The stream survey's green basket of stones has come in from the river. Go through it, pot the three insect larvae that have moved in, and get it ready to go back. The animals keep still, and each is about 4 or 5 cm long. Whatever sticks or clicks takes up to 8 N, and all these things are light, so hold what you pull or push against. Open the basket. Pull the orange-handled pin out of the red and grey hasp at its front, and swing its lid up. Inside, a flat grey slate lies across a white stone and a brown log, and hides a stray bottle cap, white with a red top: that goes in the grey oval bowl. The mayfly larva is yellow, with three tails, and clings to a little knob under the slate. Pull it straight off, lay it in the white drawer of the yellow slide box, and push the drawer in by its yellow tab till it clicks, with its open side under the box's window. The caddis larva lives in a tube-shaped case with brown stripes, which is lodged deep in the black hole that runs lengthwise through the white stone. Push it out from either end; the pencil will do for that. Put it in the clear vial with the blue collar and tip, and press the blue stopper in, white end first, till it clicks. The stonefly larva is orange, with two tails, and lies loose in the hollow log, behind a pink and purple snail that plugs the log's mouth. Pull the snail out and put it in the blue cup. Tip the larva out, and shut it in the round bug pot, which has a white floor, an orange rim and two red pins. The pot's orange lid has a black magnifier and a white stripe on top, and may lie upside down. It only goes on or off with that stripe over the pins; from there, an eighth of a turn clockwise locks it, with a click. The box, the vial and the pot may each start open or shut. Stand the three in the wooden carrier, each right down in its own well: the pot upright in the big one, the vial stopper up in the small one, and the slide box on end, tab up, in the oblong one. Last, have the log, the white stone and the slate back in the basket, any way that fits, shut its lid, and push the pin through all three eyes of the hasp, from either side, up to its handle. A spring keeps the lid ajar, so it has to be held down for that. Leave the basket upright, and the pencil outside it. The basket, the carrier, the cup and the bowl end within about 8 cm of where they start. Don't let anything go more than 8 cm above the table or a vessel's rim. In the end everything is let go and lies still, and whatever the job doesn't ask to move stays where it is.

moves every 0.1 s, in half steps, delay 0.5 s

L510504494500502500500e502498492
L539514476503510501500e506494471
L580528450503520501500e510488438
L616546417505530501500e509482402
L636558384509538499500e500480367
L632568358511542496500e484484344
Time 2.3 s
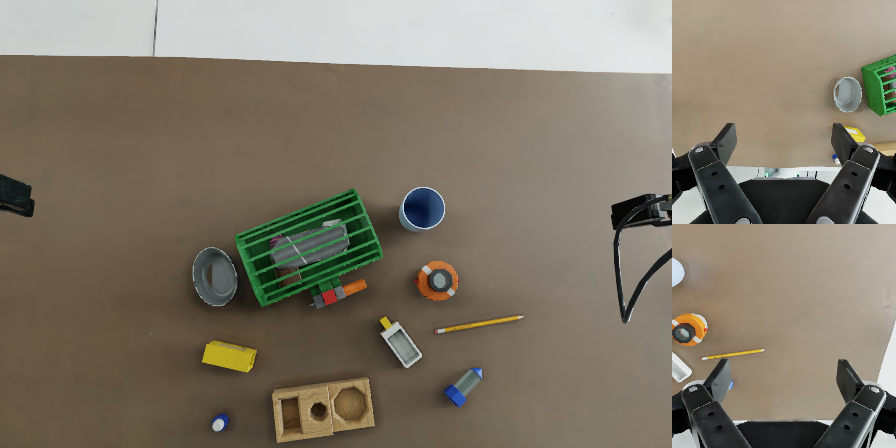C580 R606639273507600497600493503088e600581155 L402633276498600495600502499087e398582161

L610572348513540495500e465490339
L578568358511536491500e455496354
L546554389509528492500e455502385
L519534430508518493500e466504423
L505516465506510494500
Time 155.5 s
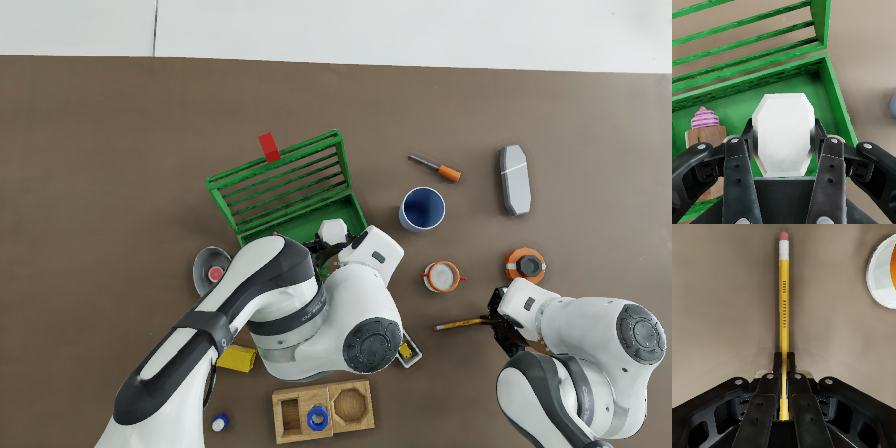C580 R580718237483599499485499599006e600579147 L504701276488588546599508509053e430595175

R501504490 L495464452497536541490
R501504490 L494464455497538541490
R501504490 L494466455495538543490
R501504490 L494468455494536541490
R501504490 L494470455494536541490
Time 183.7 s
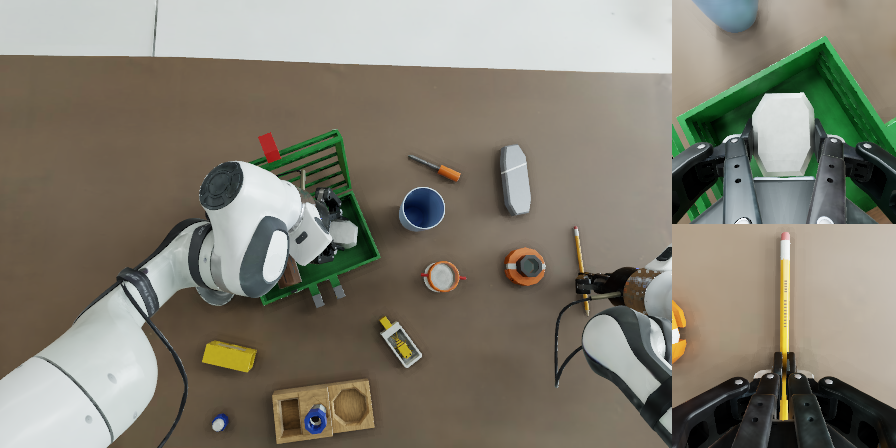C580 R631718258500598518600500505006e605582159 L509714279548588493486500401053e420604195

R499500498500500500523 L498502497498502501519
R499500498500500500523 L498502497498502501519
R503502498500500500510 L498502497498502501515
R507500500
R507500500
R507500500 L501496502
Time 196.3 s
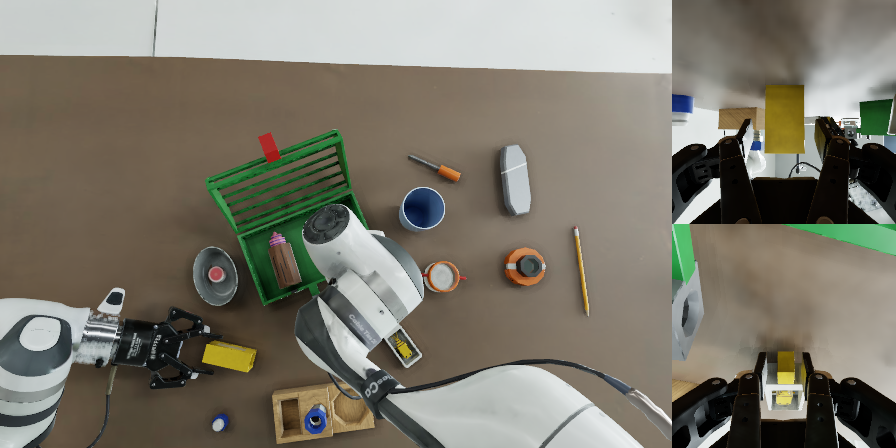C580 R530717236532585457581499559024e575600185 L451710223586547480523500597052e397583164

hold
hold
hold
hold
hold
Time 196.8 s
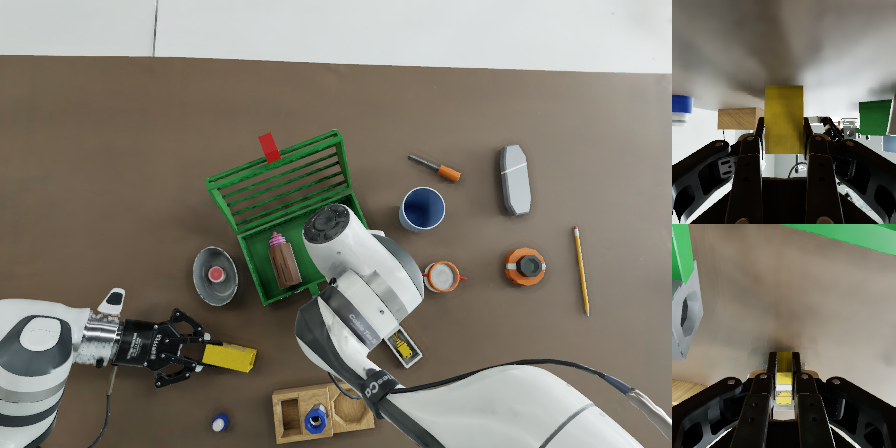C580 R530717237532585457581499559015e575600185 L452710223586547480522500597034e397583164

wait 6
R494472494500494500490 L498470501504504495490
R492440491500490500490 L497440502507508491490
R486424476500474500490 L496430505517516481490
R482412466500460500490 L492426507523522472490
R480412458502450499490 L489436509529528466490
R481418453503446498490 L488446507530530464490
R483424447504444495490 L487456510530532464490
R485428448504444495490 L488464512527534463490
R485430448504444495490 L489470513527536463490
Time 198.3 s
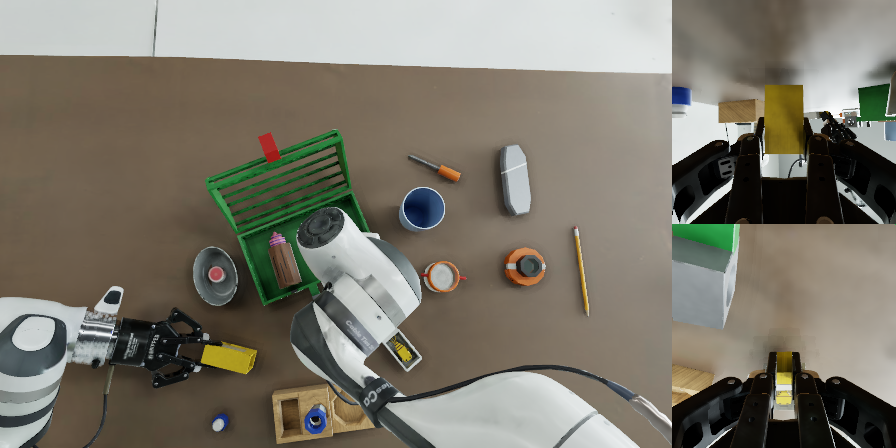C580 R528713234533585458577501564015e575598184 L452706223588543479525494597034e397582163

R484430449505444497490 L489470516527536463490
R482432450505444497490 L489472516527536463490
R480434451505444497490 L486470515527536463490
R476438452504444495490 L486468515526536461490
R474440453504446495490 L485468514526536461490
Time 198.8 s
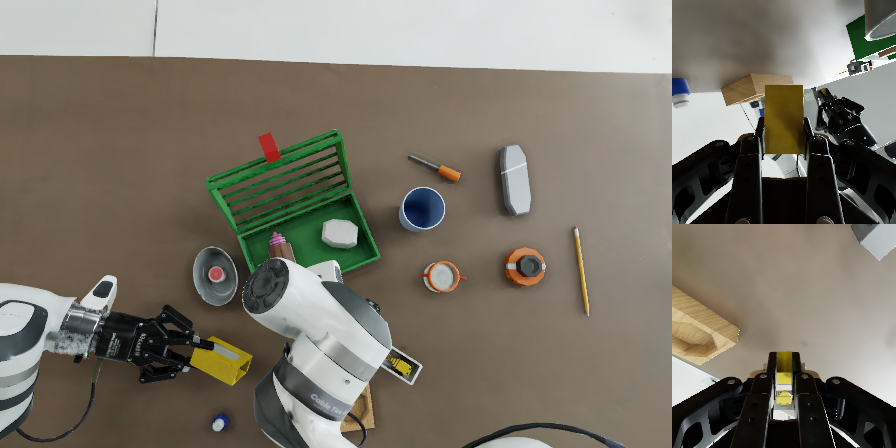C580 R521701226544585471552502585015e574593175 L451696224592529473536468587034e395583166

R468444454504446495490 L485468514527536463490
R464448456505446497490 L485470514527538463490
R461450458505444497490 L487468513527538463490
R459452459505444497490 L487468513527538463490
R455456459503444498490 L484468512529538462490
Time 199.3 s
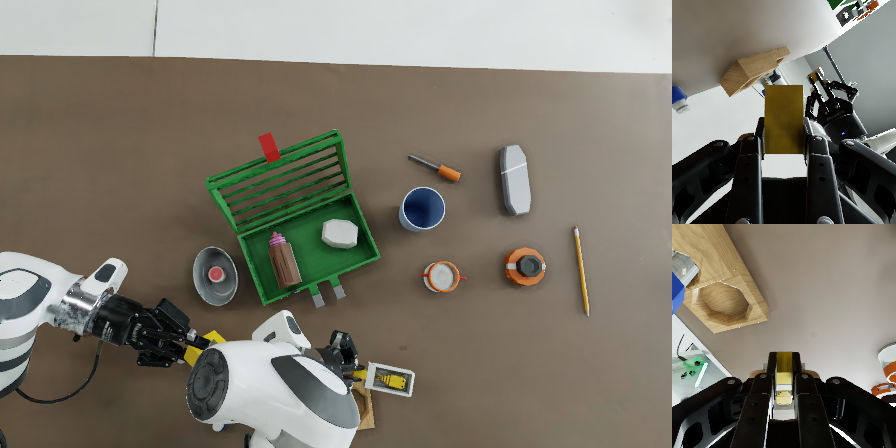C580 R514692217551586489519502598015e574588166 L450689226590515460541442571034e393588177

R453460460503444498490 L482470513529538462490
R450462463504444500490 L482470513529538462490
R445464466505444501490 L480470514527536463490
R442466465505444501490 L480470514527536463490
R442466465507444500490 L480468514527536463490
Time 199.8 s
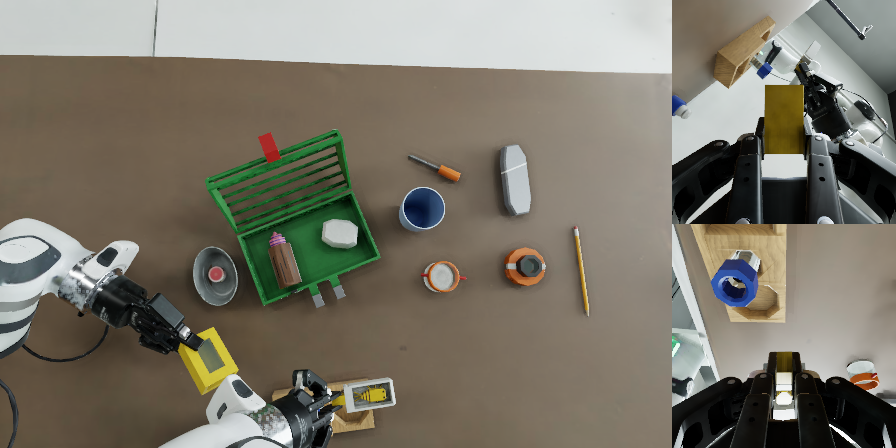C580 R505686207552585507485502599015e573586159 L449683227584505445537421549034e392593186

R442466465507444500490 L480468514528538465490
R440466466505444501490 L479468515528538465490
R439464469505446501490 L479470515530538464490
R437464472505446501490 L479470515530536464490
R435462476505446501490 L480480514520528474490
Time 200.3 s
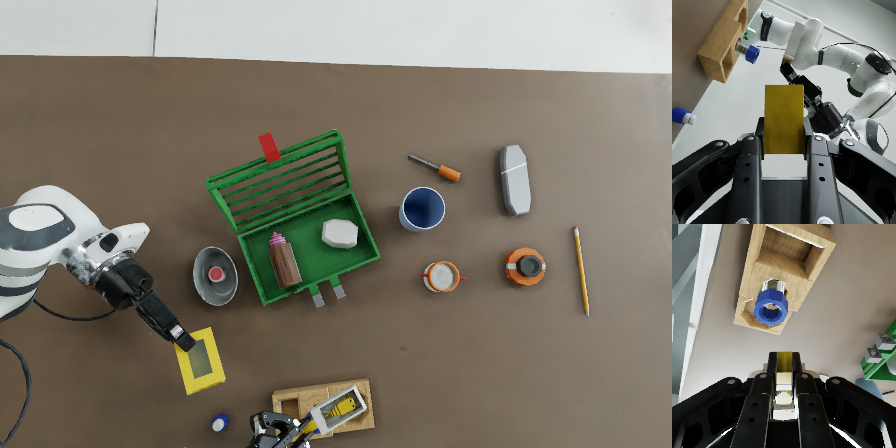C580 R493682199546585523452502588015e572585154 L448677229572499431524406526034e392598192

R433462477505444501490 L481488511510518485490
R429462479505444501490 L482496509500512493490
R426462481505444501490 L481500504498510497490
R424462485505446501490 L483502503497508499490
R420460487505446501490 L485500502497508499490
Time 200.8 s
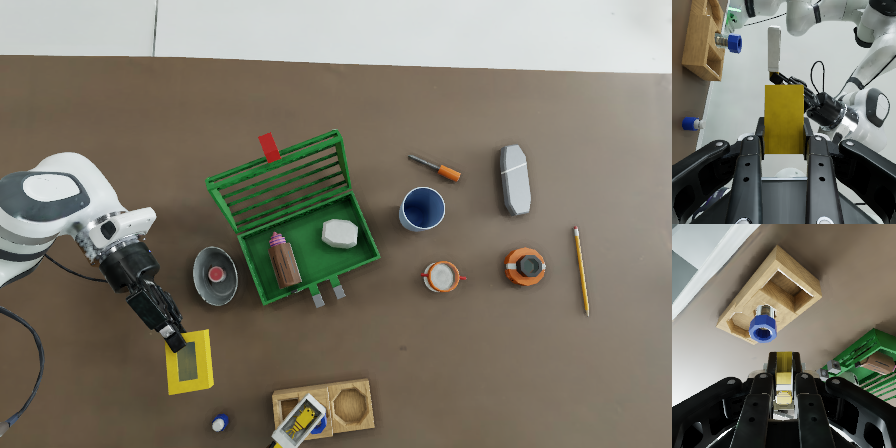C580 R481679191535586538425502566015e571585151 L447671230558500418504400503034e392601197

R424462490505450501490 L485500502497508499490
R428464492504456502490 L485498502497508499490
R431468494504458502490 L485498502497508499490
R432472496503460501490 L487498501497508499490
R436476506503464501490 L487498501497508499490
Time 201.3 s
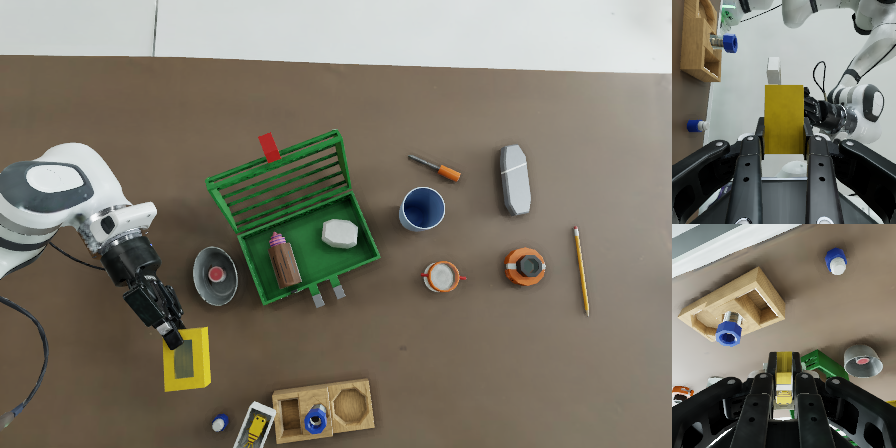C580 R468676186519586548407501535015e571585149 L447670231555501417500400499034e392603198

R439482515503468501490 L487498501497508499490
R449486519501476502490 L487498501497508499490
R461492528501484502490 L487498501497508499490
R473492533501492502490 L488500503500508500490
R479492536 L491500505
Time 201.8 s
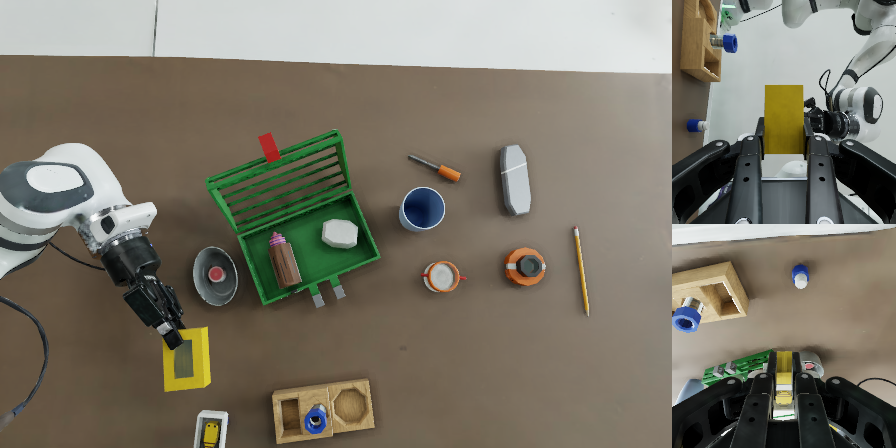C580 R456672184504585552400500508015e571585149 L447670231555500417500400500034e392603198

R483492534 L495500503
R482490532
R483490531
R483490531
R485490525
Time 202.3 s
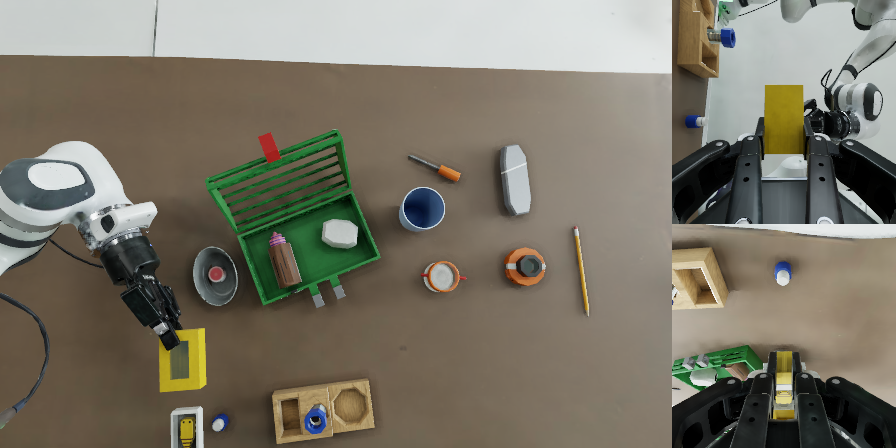C580 R451672186498585552400501495015e569586150 L445670231553500415500400500034e392604199

R485490521
R486488515
R485488514
R485486514
R485486514
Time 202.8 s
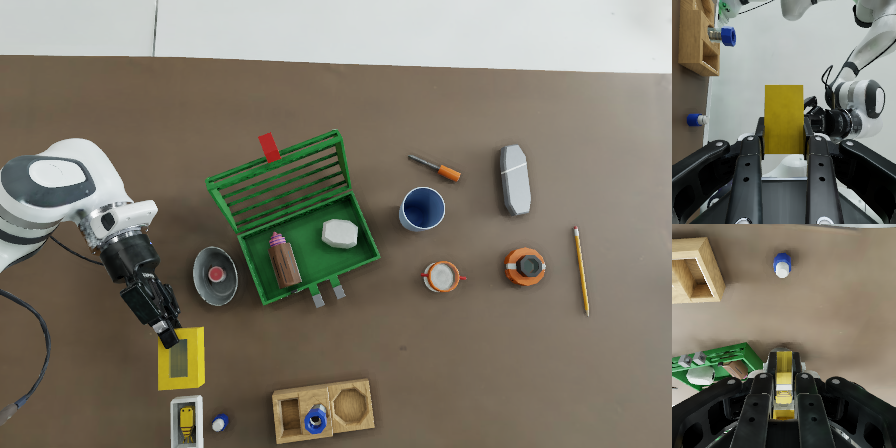C580 R451672190498585552400501495015e569586152 L445670232552500414500400500034e392604200

R485486514
R487488513
R487488513
R487490510
R489492509
R491492508
R491492508
R490492506
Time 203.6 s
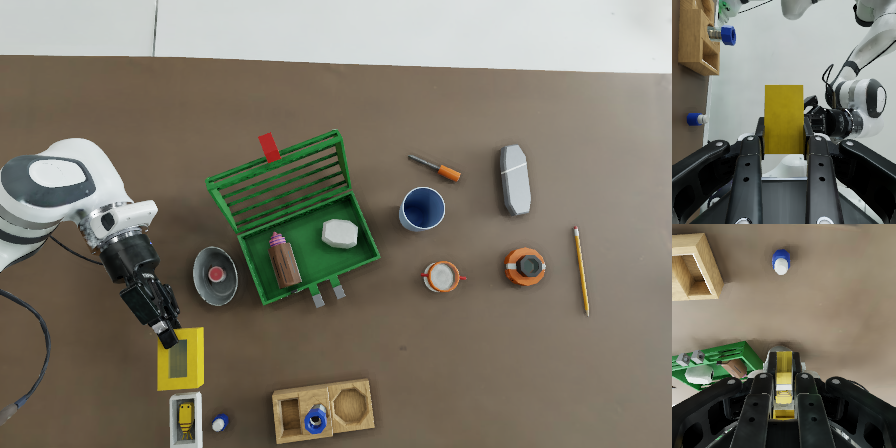C580 R450672191498585552400501495015e569586152 L445670231552500414500400500034e392604200

R490492506
R490492506
R491492505
R491492505
R491494505
R493496504
R493496504
R495496503
R495496503
R495496503
R495496503
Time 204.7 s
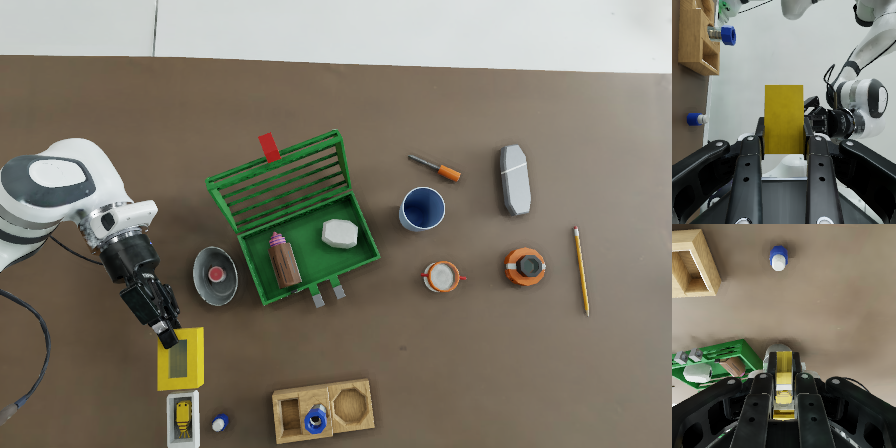C580 R449672192497585552400500495015e569586152 L445670231552500414500400500034e392604200

R495496503
R494496501
R496496500
R496498498
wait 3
R497500511
R497500523
R498500543
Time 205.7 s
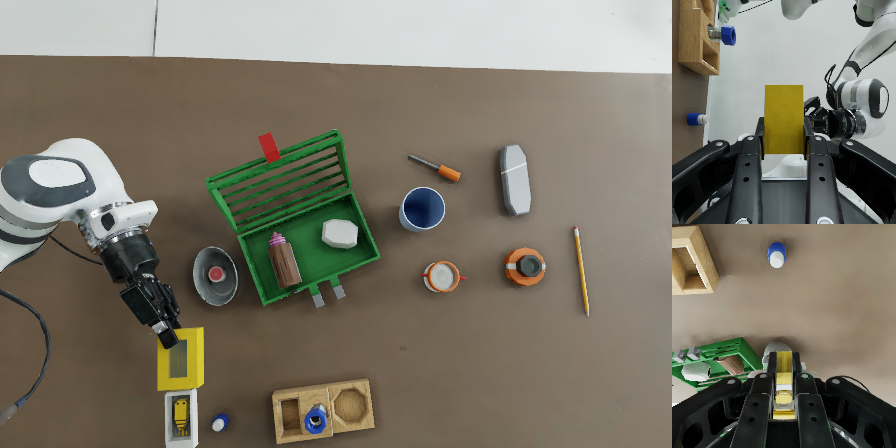C580 R449671193497585553400500495015e568587153 L445670231552500414500400500034e392604200

R495500559
R494500569
R492498577
R494500576
R494500569
R494500557
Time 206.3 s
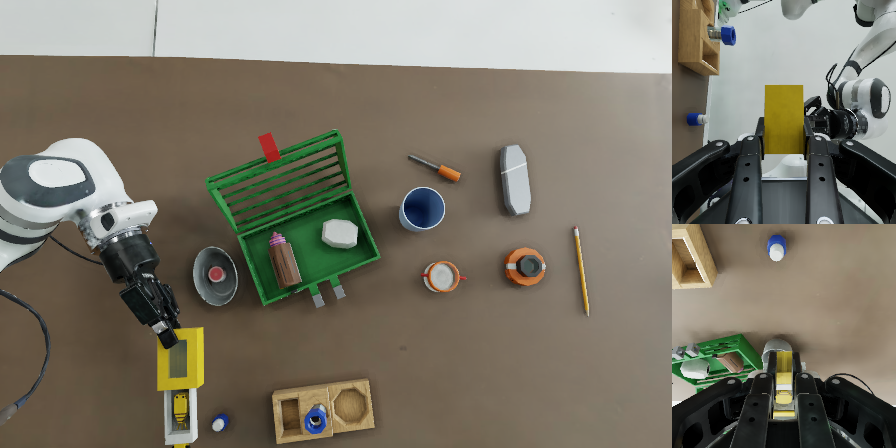C580 R449671196497585553400500495015e568587154 L445670231552500414500400500034e392604200

R495498538
R496498528
R495498524
R495498524
R497498525
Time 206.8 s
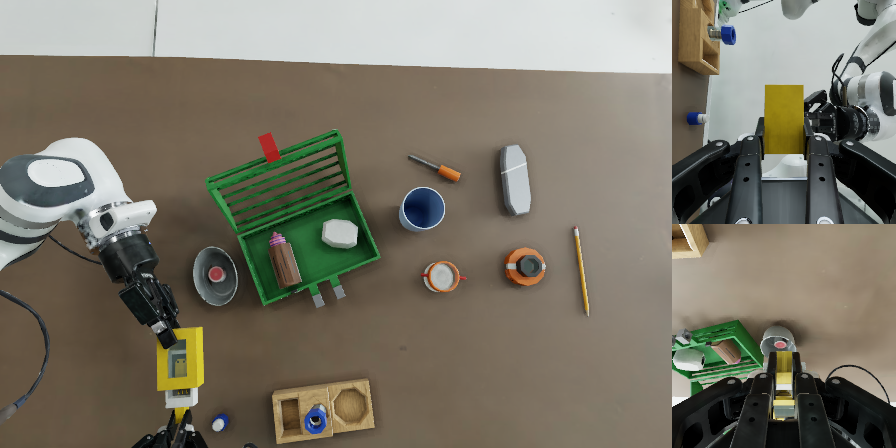C580 R448671208498585553400501495015e566589157 L444670231551500414500400500034e392604199

R496498528
R497498530
R496498528499500503490
R498498527 L504502500
R498498527 L504502500
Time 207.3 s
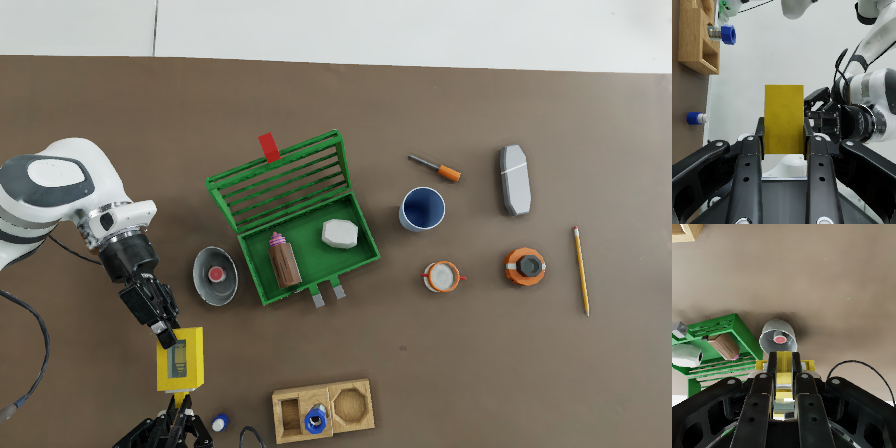C580 R448671213498585553400501495015e566590159 L444670231551500414500400500034e392604199

R498498527 L504502500
R498498527 L504502500
R498498527 L504502500
R498496527 L503500498
R498496527 L503500498
R497496525 L503500498
R498496524 L505500497
R498496524 L505500497
R498496524 L505500497
R498496524 L505500497
R498496524 L505500497
R498496524 L505500497497500499526
R498494524 L505500497497500499526
R498494524 L505500497497500499526
R499496522 L503500498497500499520
R500498507 L502500499497498499509
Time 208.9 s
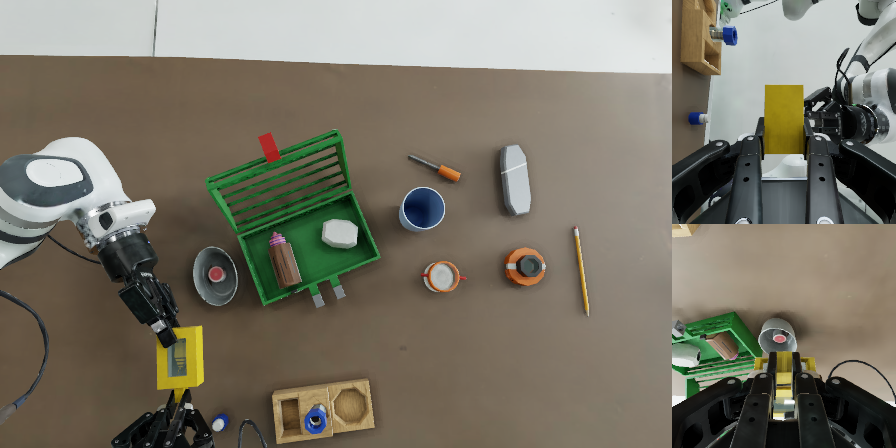C580 R447672214498585553400501495015e565590160 L444670232552501414500400499034e392604199

R501498497
R500496493
R502494492 L499498505
R502494492 L499498505
R503494493 L499498505
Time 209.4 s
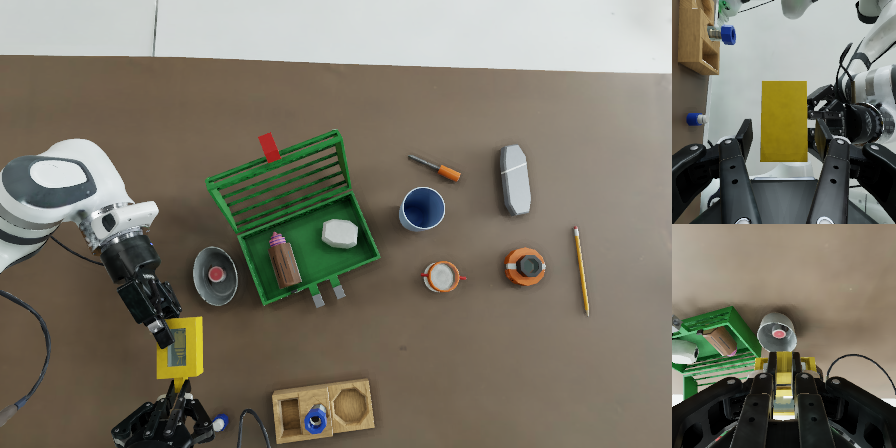C580 R447671218497585553400500495015e565591161 L445670231551500414500400500060e392604199

R503496493 L499498505
R503496493 L499498505
R503496493 L486498527
R503496493 L473498549
R503496493 L462498569
R503496493 L454500583
R510476494497506507490 L463504571
R516458492495510515490 L475510552
R525462487490518527490 L487510533
R536474478486526539490 L493508520
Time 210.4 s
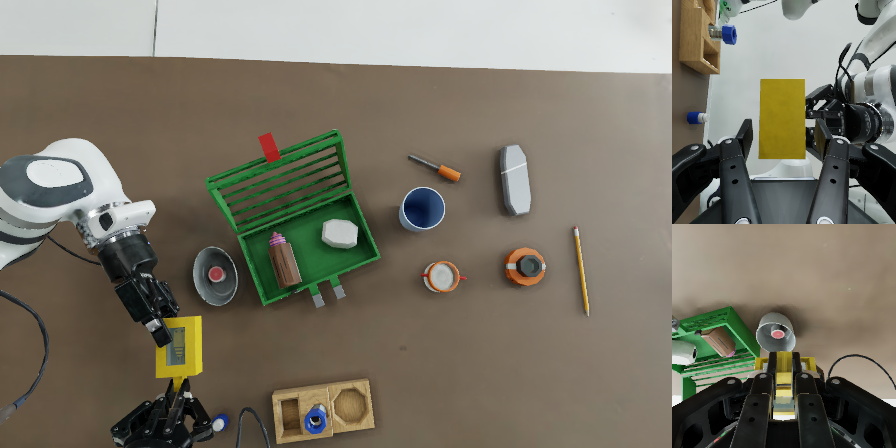C580 R447672218497585553400500495015e565591162 L444670232552500414500400500059e392604200

R548490471482532544490 L496504516
R559502470480534545490 L498504515
R565504468480536545490 L498504515
R565504468479538543490 L497506514
R564504471477538544490 L497506514
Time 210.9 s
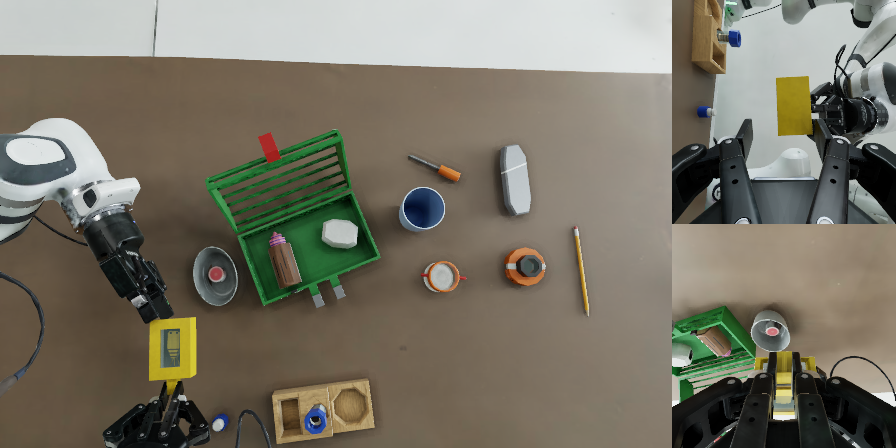C580 R445667218491586551400492497015e568589160 L439670240553500415500400500059e389610204

R562500472475538543490 L497506514
R561498477475538543490 L497506514
R561496482473540541490 L497506514
R561494482471538541490 L498504513
R560492483471538541490 L499504510
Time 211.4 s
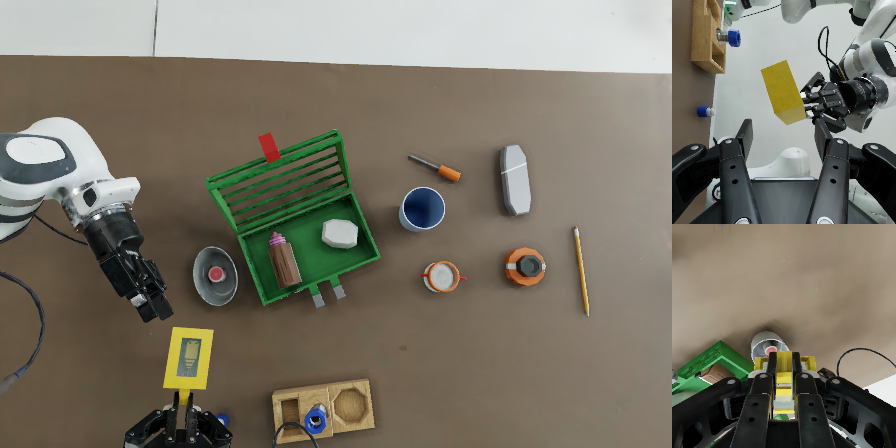C580 R450668213475587541407466515015e577583152 L439670240553500415500400500059e389610204

R557490482470534539490 L499502505
R553488480470534539490
R551486476467532538490
R549486477464530538490
R549486477463530536490
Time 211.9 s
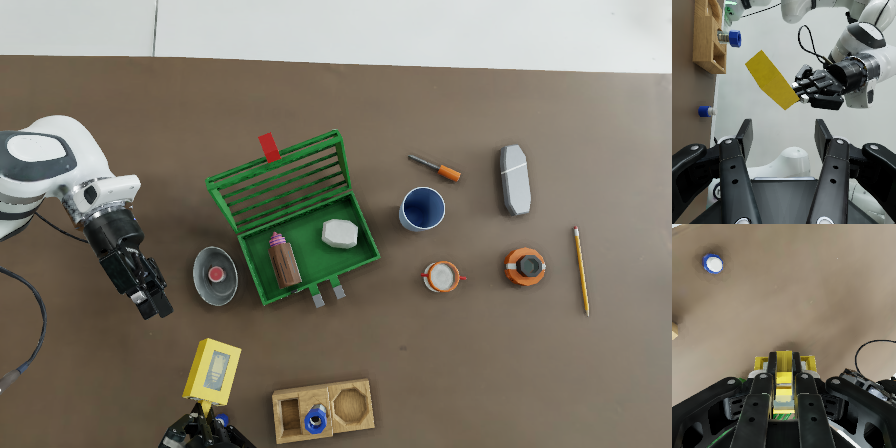C580 R456670209459586531423450540015e584580142 L438670242553500415500400500059e389611205

R549486477462530534490
R547488477459528534490
R546488475457528533490
R545486473456526531490
R544486472453524530490
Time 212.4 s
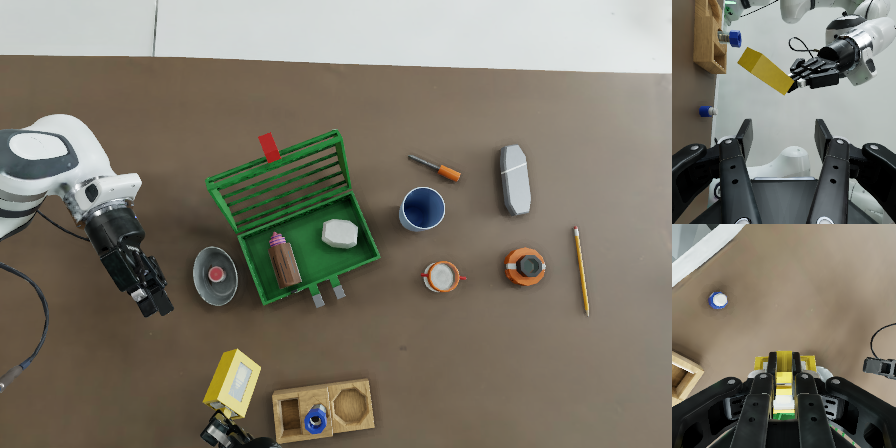C580 R462670205445581521444446563015e590579135 L438671242552499415500400501059e389612206

R543486467451522531490
R541484466450520530490
R539484468454516528490
R534482468455514527490
R532482467457514526490
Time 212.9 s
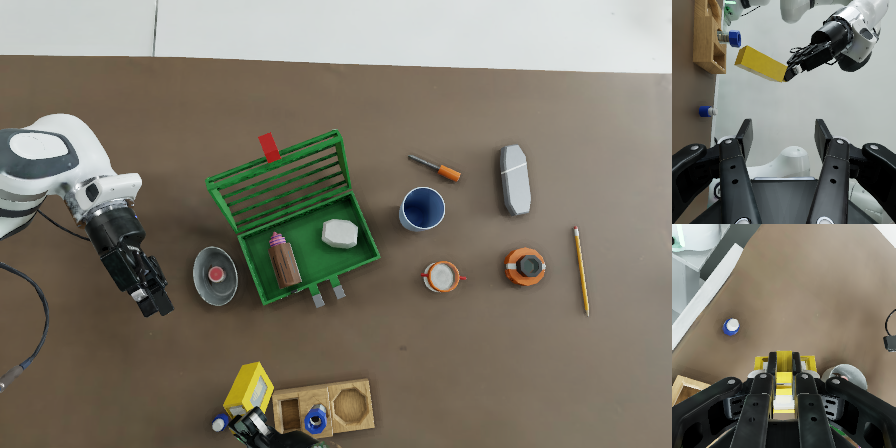C580 R469671203433573512466456583015e596579134 L439670242552499415500400501059e389612206

R530482468458514523490
R530490468458514523490
R530496468456514524490
R528516472464512522490
R524526478475508517490
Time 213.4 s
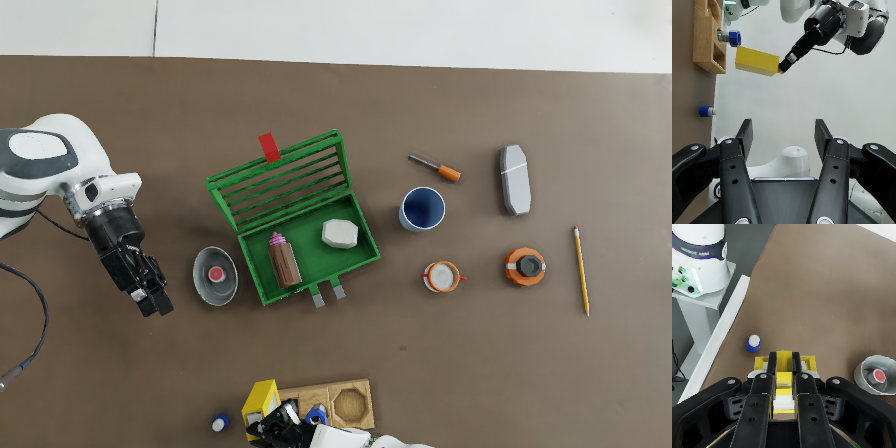C580 R474672200424565501480476595015e601578134 L438670242552499415500400501059e389612206

R519530484482506513490
R511524487487506510490
R508518493489504509490
R507514496492504510490
R509510499492504510490
